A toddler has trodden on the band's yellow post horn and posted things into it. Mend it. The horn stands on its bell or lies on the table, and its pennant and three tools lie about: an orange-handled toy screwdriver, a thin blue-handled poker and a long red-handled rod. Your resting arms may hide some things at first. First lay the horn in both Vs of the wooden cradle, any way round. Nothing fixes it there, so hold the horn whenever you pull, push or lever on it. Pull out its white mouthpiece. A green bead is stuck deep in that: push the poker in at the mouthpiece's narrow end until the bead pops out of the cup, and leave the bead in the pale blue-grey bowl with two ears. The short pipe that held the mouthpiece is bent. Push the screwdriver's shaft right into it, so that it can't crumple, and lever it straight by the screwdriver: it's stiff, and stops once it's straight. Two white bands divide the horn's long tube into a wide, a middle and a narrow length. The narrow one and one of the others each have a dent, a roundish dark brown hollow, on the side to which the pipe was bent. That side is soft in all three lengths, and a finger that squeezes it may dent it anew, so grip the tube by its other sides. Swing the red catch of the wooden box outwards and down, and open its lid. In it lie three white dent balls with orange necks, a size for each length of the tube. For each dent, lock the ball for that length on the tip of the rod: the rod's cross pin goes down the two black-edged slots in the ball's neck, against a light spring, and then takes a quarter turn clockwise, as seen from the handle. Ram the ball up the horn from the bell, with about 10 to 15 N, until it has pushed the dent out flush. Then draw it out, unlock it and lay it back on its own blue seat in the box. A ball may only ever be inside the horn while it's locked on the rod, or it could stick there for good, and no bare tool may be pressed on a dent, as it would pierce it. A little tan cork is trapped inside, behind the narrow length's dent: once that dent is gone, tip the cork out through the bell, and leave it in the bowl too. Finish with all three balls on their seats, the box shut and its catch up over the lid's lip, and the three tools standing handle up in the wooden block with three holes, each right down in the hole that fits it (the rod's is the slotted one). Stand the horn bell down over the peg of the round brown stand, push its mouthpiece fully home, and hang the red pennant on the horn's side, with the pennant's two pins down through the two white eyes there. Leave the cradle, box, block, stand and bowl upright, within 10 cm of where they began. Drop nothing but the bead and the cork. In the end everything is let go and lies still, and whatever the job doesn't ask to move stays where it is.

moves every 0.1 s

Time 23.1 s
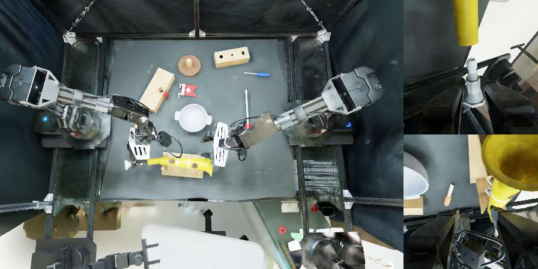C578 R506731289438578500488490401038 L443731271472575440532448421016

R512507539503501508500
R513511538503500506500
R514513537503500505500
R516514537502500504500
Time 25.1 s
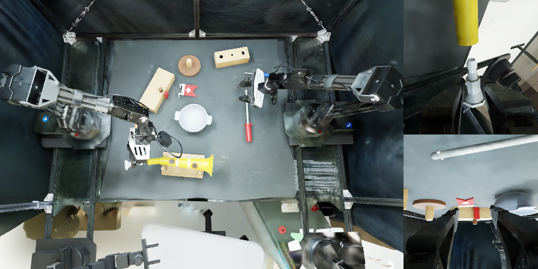C578 R545748349433574508487499401038 L443731271472575440532448421016

R534512525500499493500
R534513524499499492500
R534513523498499491500
R533510524498499491500
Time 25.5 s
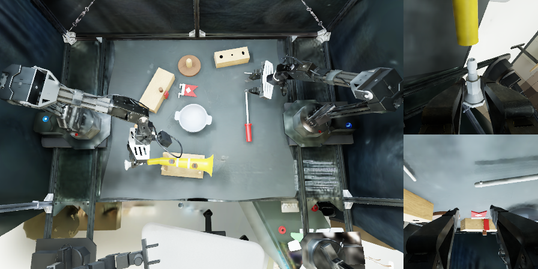C578 R557752358440579508488500401038 L443731271472575440532448421016

R533507525499499492500
R533506526499499492500
R533504525498499492500
R530503523498499493500
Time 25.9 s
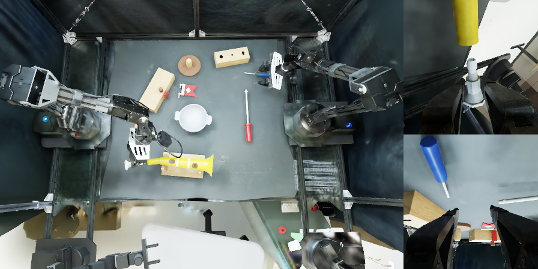C578 R568753367447585507489501401038 L443731271472575440532448421016

R526502519498499494500
R521502515498499495500
R515502510498499496500
R512501508499500497500
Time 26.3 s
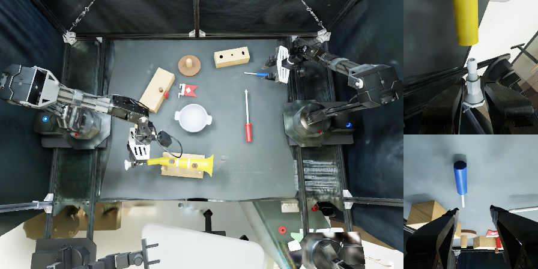C578 R575753372452588506490501400038 L443731271472575440532448421016

R511501506499500497500
R510501506
R509501506499500498500
R508501505
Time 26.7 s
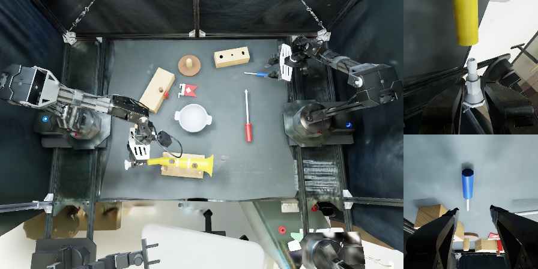C578 R579753374454589506490501400038 L443731271472575440532448421016

R507501505499500498500
R507501505
R506501504499500498500
R504501503
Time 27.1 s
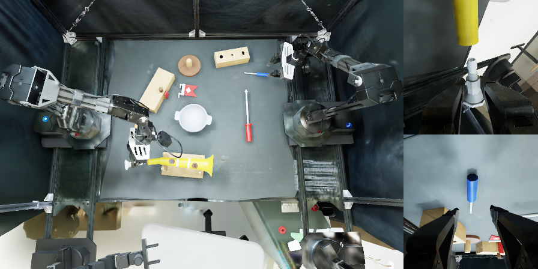C578 R581752376456590505491501400038 L443731271472575440532448421016

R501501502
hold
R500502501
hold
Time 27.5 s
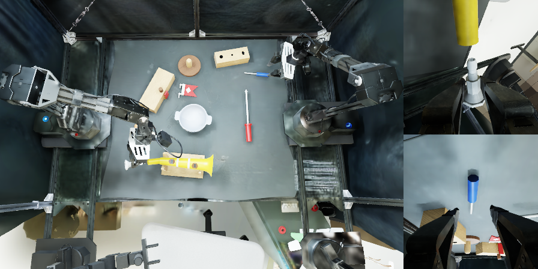C578 R581753376457590505491501400038 L443731271472575440532448421016

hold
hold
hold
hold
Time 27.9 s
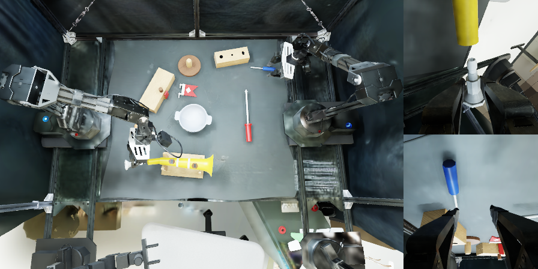C578 R581753376457590505491501400038 L443731271472575440532448421016

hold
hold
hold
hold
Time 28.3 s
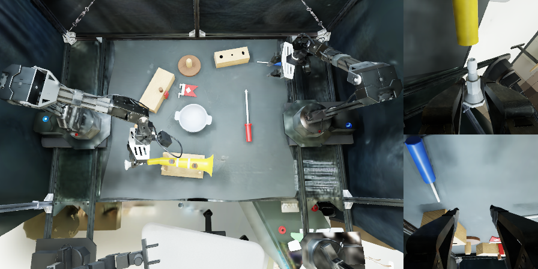C578 R581753376457590505490501400038 L443731271472575440532448421016

hold
hold
R509500509
R520499518499501500500
R525499522
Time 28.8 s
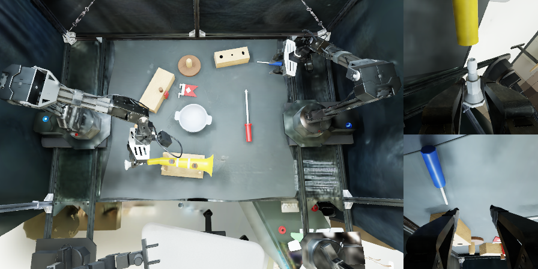C578 R585753380457590505489500401038 L443731271472575440532448421016

R523500520
R518500516
R514499513
R511499510
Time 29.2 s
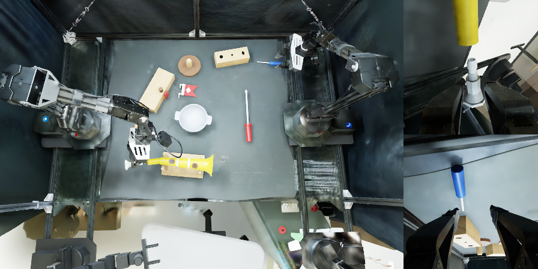C578 R592753386457590504488499401038 L443731271472575440532448421016

R509499507
R507500506
R507500506
R507499506
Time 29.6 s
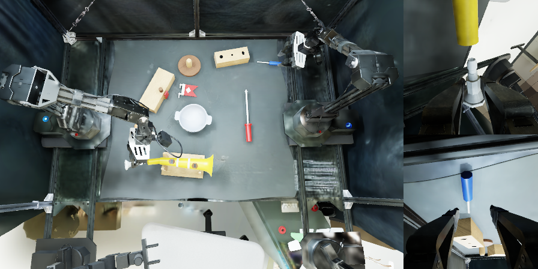C578 R595753388457590504488499401038 L443731271472575440532448421016

R506499505
R506499505
R504499504
R502499502
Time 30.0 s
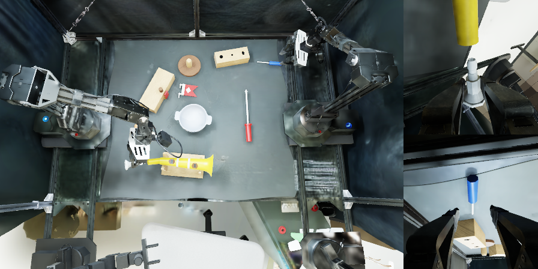C578 R596753390457590504488499401038 L443731271472575440532448421016

hold
hold
hold
R496510499 L500496510499501493490
R492520499 L499492520499502488490
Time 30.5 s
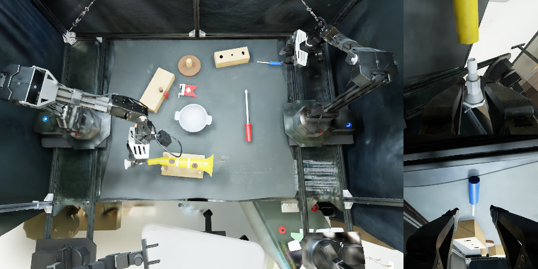C578 R596754390457590504489500401038 L443730272472575440531447421016

R490526498 L509494528499502481490
R488528495 L518499532499502479490
R489521495 L526505531499502479490
R492515496 L530507529500502480490
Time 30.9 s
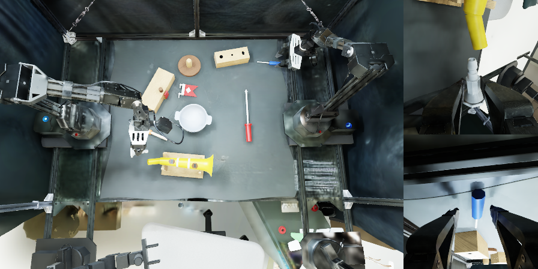C578 R594762391457590505488500401038 L450730284492579439513440421016

R494508496 L524507521500501485490
R496505495 L525507520500501486490
R496503495 L529508521500501484490
R497502495 L527507518500501486490
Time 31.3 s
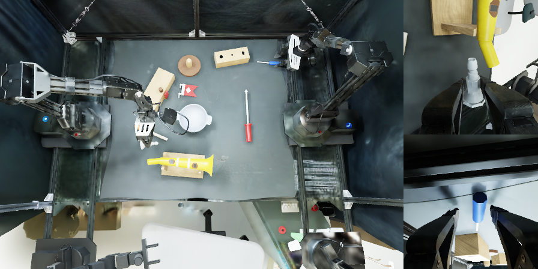C578 R593764392457590505488500401038 L458732291505579439500439421016

R497502495 L530505519500500484490
R497501495 L534505519500501482490
R498501496 L528503516500500485490
R499500497 L530502517501499484490
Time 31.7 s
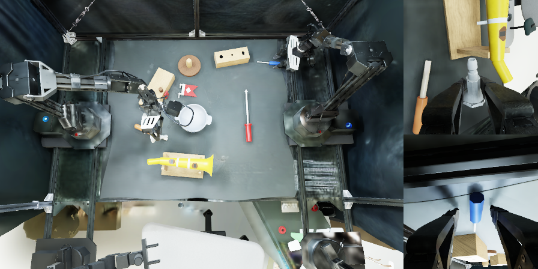C578 R593764391457590504489500401038 L468734297519577439488440421016

R499500498 L535501519501500482490
L529501516501499485490
R500499500501500500462 L531500517501498485490
R500499500500500500462 L534500519502499483490
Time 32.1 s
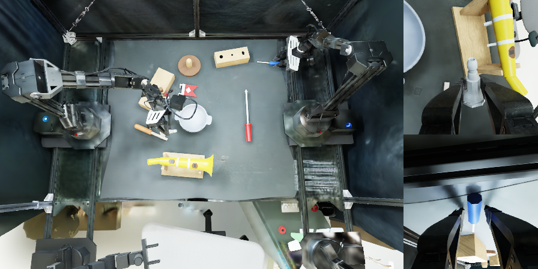C578 R592764390457590504489499401019 L477735303533573440477445420016

R500499501500500500476 L530500517502500485490
R500499501500500500485 L532499519502499485490
R501499501501501500485 L535499521502499483490
R501499501501501500485 L531498519502499485490
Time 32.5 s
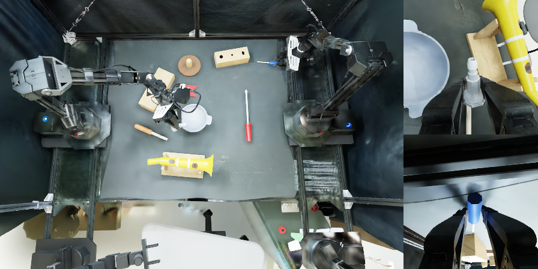C578 R592764390457590505489500401015 L487736309546567442467452419016

L533496519503499485490
L536496520503499483490
L531496517503499485490
R500494500 L532495519503498484490
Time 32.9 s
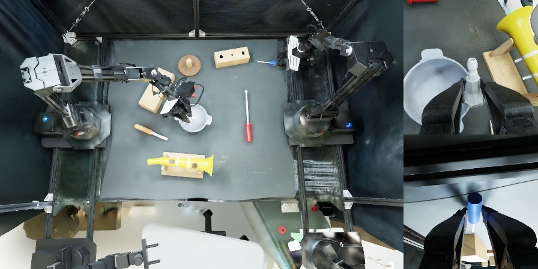C578 R592764390457590505489500401015 L498736315558560445459462417016

R500487500 L536493520504498482490
R500489500 L527494516502498487490
R497479499501499499490 L517503511501498492490
R494469497501499498490 L512510506501499494490
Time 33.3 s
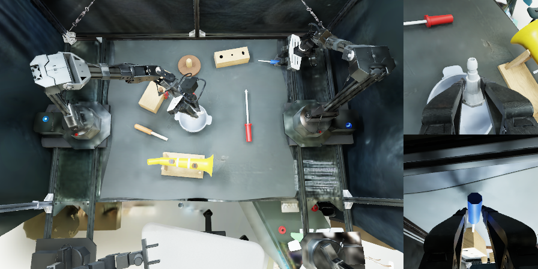C578 R592758389458590505488500401015 L505737320567553447456471415016

R494473498502498498490 L508509503501499496490
R486479491504496495490 L505508502
R480483484506495491490 L502510501
R473483477506494489490 L501514500
